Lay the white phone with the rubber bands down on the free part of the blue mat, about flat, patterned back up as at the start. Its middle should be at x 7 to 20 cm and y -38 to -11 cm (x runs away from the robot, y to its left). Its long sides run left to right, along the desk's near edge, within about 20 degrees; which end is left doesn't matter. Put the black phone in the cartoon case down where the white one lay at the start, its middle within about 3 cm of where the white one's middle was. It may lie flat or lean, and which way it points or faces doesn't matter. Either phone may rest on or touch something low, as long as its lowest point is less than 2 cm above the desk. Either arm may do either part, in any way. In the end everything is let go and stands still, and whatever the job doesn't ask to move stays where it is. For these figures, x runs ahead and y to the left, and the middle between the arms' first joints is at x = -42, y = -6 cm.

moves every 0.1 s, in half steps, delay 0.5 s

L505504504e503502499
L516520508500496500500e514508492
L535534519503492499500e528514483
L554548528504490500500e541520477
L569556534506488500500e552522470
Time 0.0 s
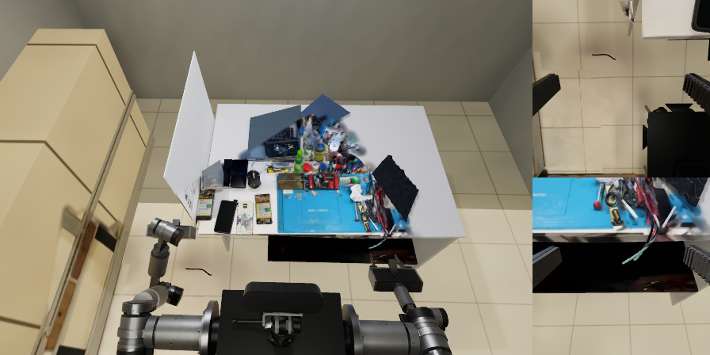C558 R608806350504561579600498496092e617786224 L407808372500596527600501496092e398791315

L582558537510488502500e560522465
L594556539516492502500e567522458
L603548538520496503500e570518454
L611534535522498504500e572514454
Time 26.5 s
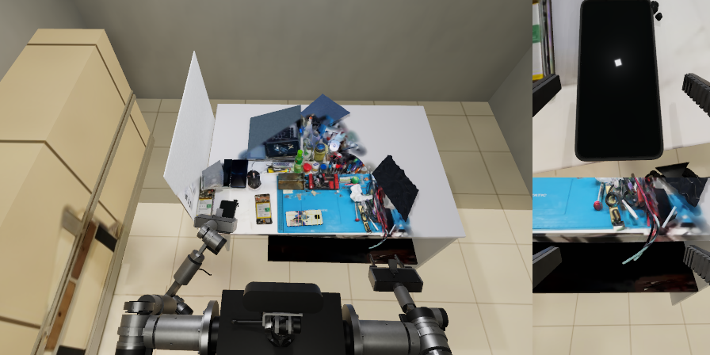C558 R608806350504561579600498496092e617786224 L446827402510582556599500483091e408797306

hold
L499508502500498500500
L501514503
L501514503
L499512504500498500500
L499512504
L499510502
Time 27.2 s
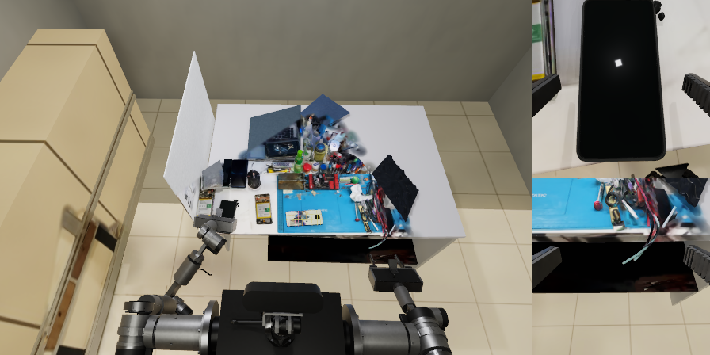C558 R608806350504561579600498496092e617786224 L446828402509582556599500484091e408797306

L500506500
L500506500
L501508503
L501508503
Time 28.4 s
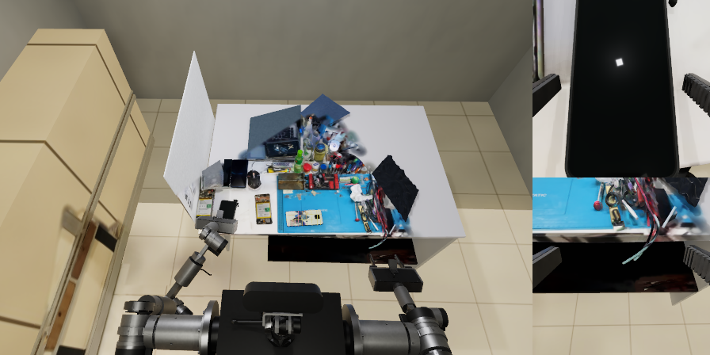C558 R608806350504561579600498496092e617786224 L446834404509582556599500485091e408798304

hold
L500504500
hold
L500504500
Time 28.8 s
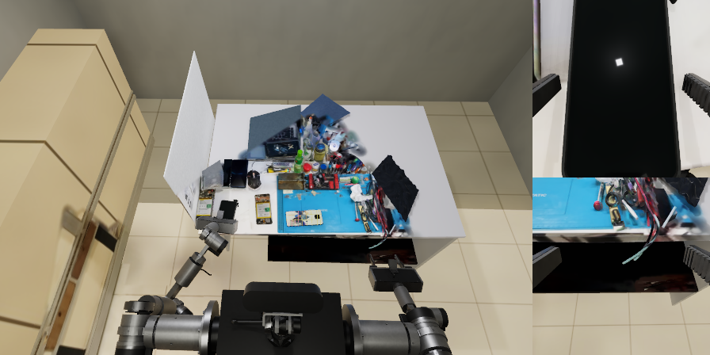C558 R608806350504561579600498496092e617786224 L446835404509582556599500485091e408798304

L500506500
L500506500
hold
hold
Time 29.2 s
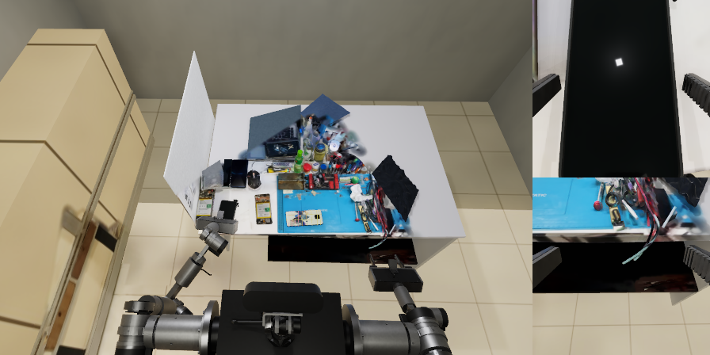C558 R608806350504561579600498496092e617786224 L446835404509582556599500485091e408798304

hold
hold
hold
L501502498500498500460
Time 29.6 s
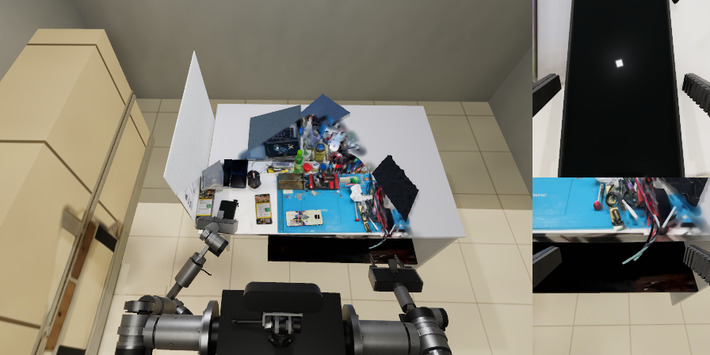C558 R608806350504561579600498496092e617786224 L446835404509582557599500485091e408798303

L501502498500498500460
L501502498500500500460
L502506494498500499460
L501500498498500499460
L501502498500500500460
L501490498
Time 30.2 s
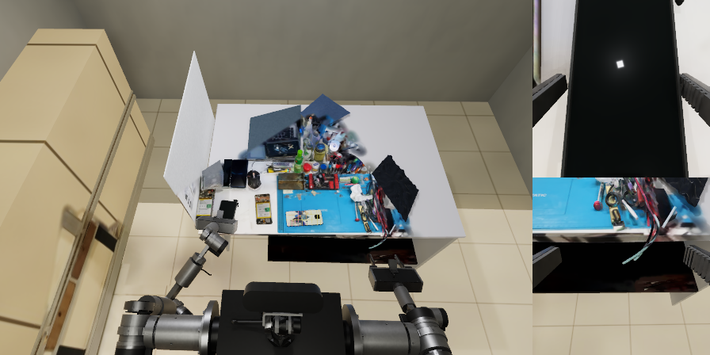C558 R608806350504561579600498496092e617786224 L445835405508582557599500486078e408798303

L503480497
L511476498
L517476500
L516478502
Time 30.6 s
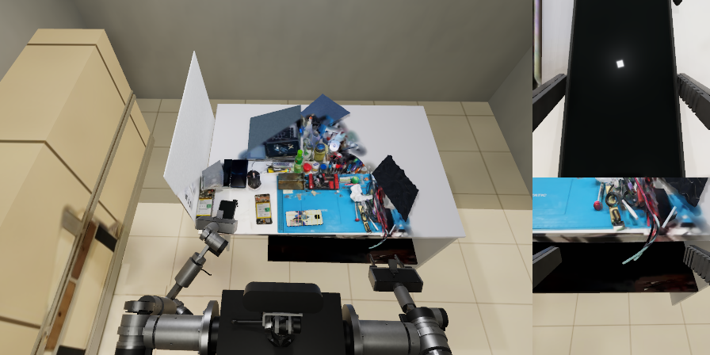C558 R608806350504561579600498496092e617786224 L445835405508581557599500486078e408798303

L508488501
L502496501
hold
hold
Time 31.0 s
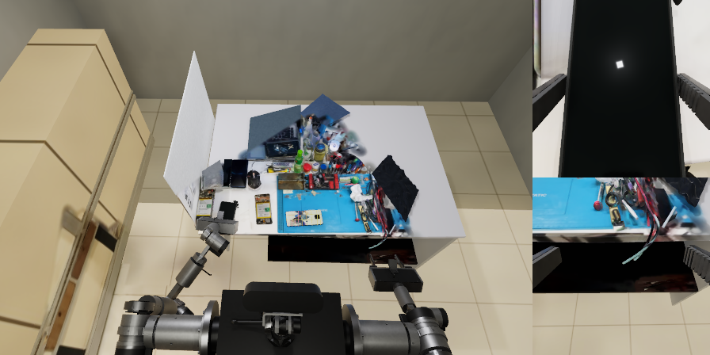C558 R608806350504561579600498496092e617786224 L447833403508583556599500486078e409798304

L513498500500496500490
L523498500500492500490
L530498500500492500490
L530500498500492500490
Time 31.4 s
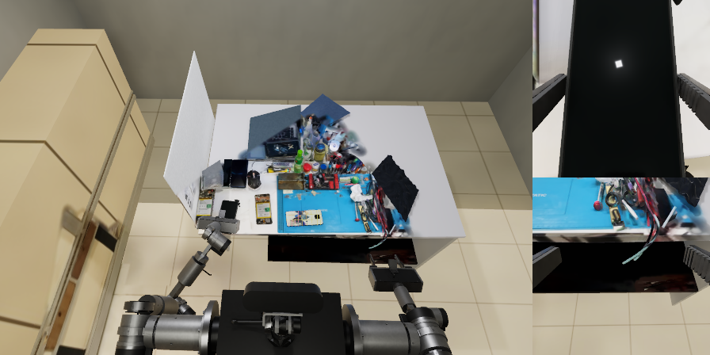C558 R608806350504561579600498496092e617786224 L448832403508583556599500486078e412798305

L529498498500492500490
L526498499500494500490
L525498501500494500490
L517498500
L515502499500496500490
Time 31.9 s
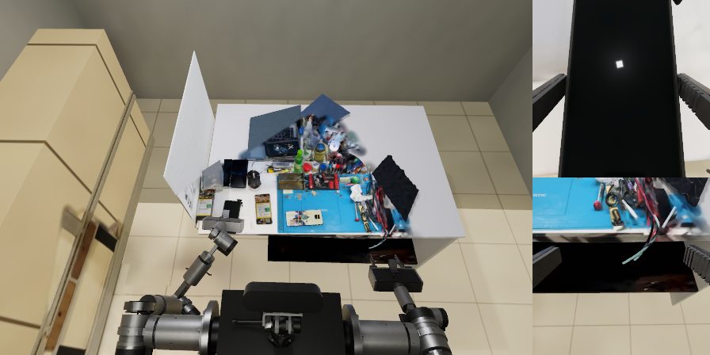C558 R608806350504561579600498496092e617786224 L453832403504583556600500492078e417797306

L515508499500494500490
L517508500
L515506501500496500490
L513506500500494500490
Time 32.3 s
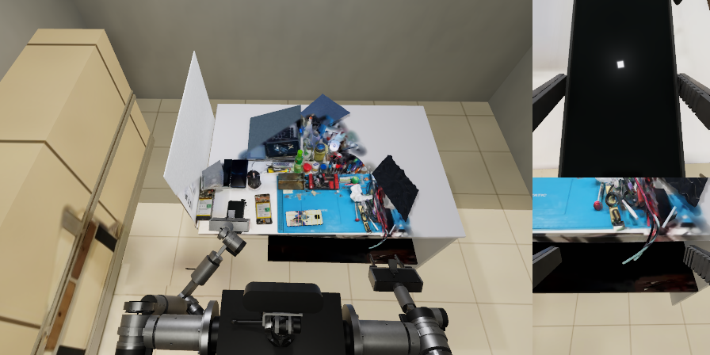C558 R608806350504561579600498496092e617786224 L458831402502583556600500496078e422797306

L511504500
L511504500500496500490
L509504499
L508504501500498500490
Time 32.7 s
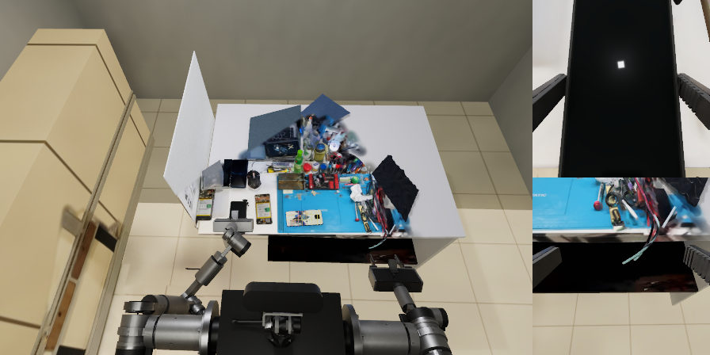C558 R608806350504561579600498496092e617786224 L461833402500583556600501500078e425796306

L508504501
L506502500500496500490
L506502500
L506502500
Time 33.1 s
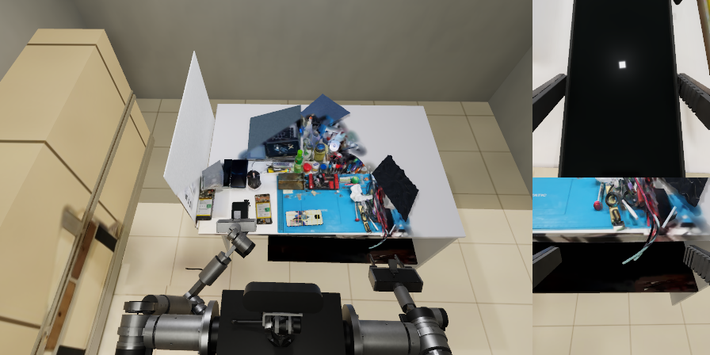C558 R608806350504561579600498496092e617786224 L463834402498583556600501503078e427796306

L504502500
L504502500500498500490
L504502500
L504500501
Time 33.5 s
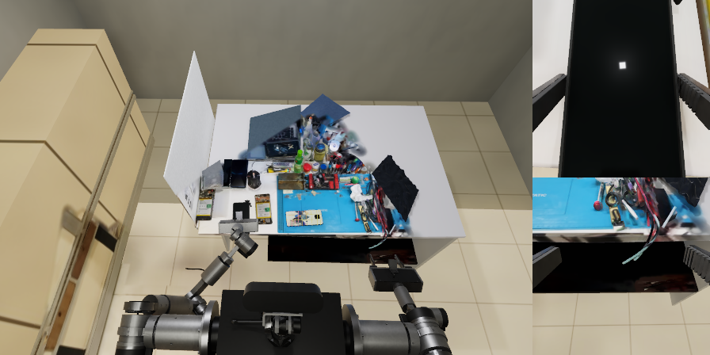C558 R608806350504561579600498496092e617786224 L465835402497583555600501505078e429795306

L502502501
L502504501
L500504500
L500506500
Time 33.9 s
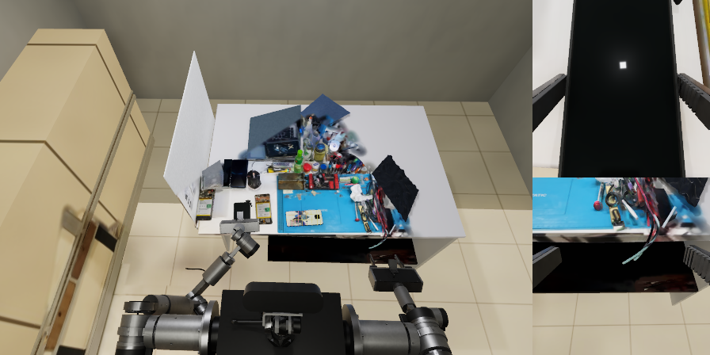C558 R608806350504561579600498496092e617786224 L466835402496583556600500506078e430795306

L500506500
L500504500
L500504500
hold
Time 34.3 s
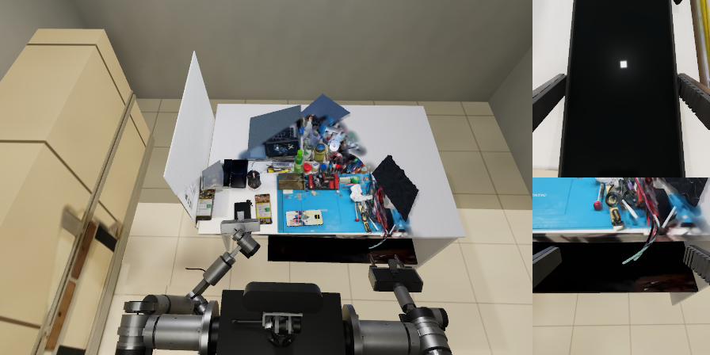C558 R608806350504561579600498496092e617786224 L466835403496583556600500506078e430795306

hold
hold
hold
hold
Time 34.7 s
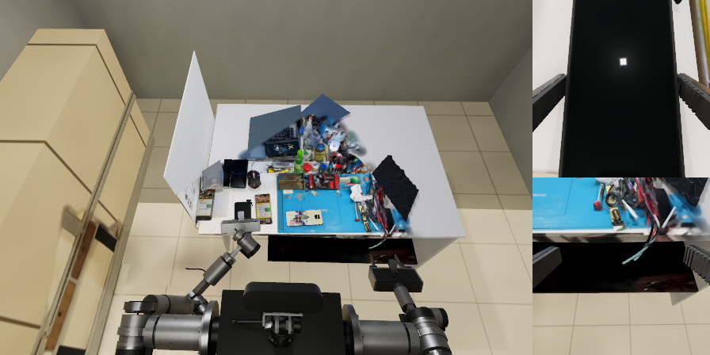C558 R608806350504561579600498496092e617786224 L466835403497582556600500506078e430795306

L500500500500498500514
L500500500500498500510
L500500500500500500507
hold
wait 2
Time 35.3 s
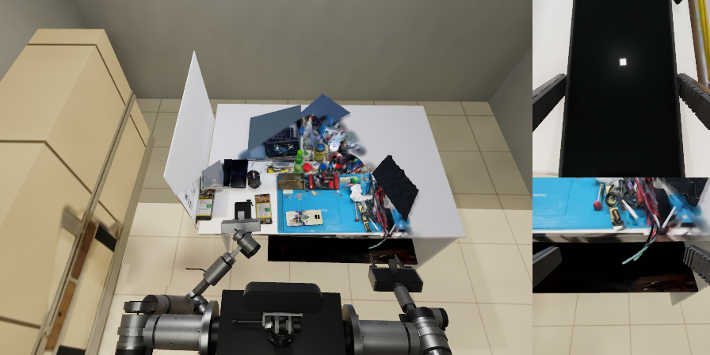C558 R608806350504561579600498496092e617786224 L466835403496582557600500506079e430795306

L501490496
L500478494
L500472494
L500472496
L500472496
L499482497
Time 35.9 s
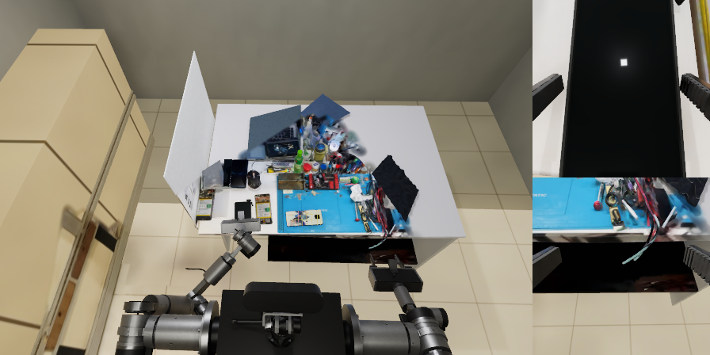C558 R608806350504561579600498496092e617786224 L466835403496582557600500507087e430795306

L500482494500500500504
L501476492
L502474490
L500474489
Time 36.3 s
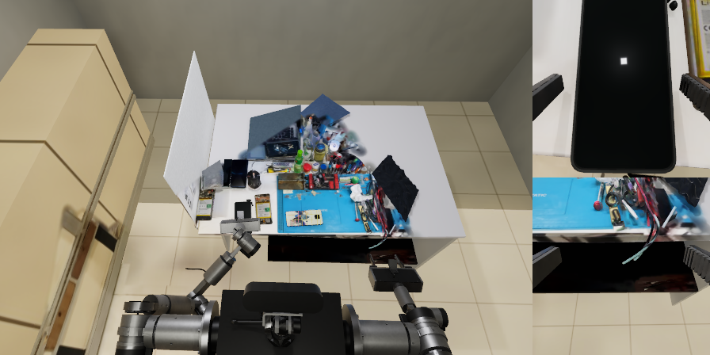C558 R608806350504561579600498496092e617786224 L466830401496583556600500507087e431794306

L500474489
L501472492
L501472492
L500472489
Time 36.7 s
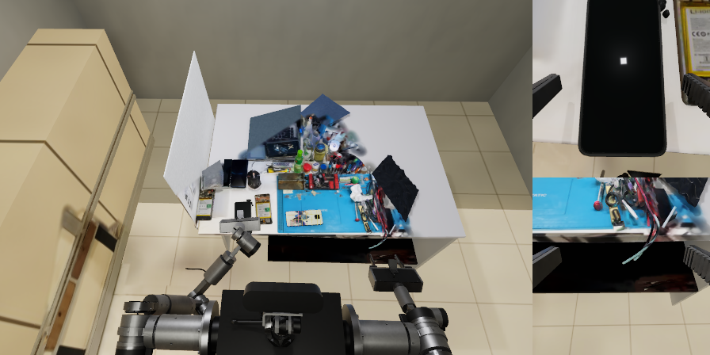C558 R608806350504561579600498496092e617786224 L466826399496583556600500507090e433794307

L500484494
L501496498
hold
hold
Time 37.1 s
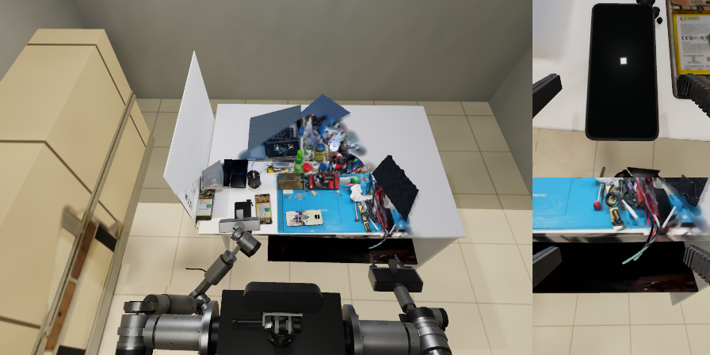C558 R608806350504561579600498496092e617786224 L467820397496583556600500507090e434793307

hold
hold
hold
hold
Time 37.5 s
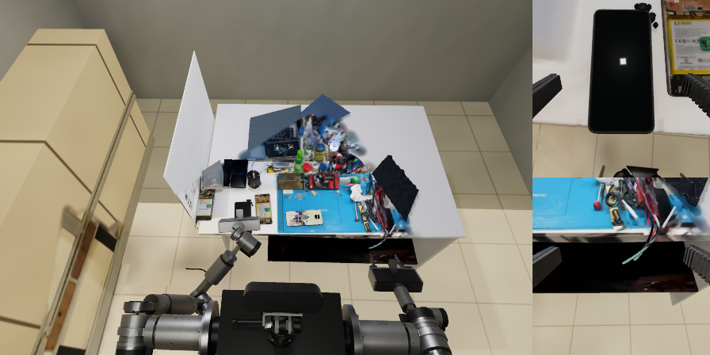C558 R608806350504561579600498496092e617786224 L467818397497583556600500507090e435793308

hold
hold
hold
hold
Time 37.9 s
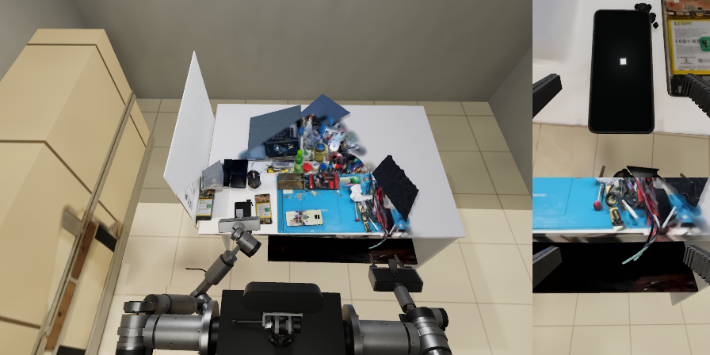C558 R608806350504561579600498496092e617786224 L467818397497583556600500507090e435793308

hold
hold
hold
hold
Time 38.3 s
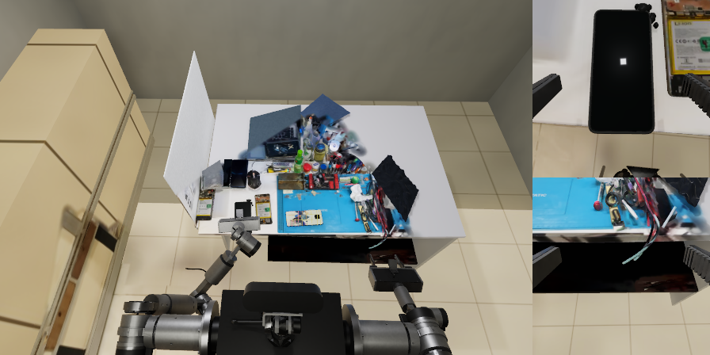C558 R608806350504561579600498496092e617786224 L467818397496583556600500507090e435793308

done
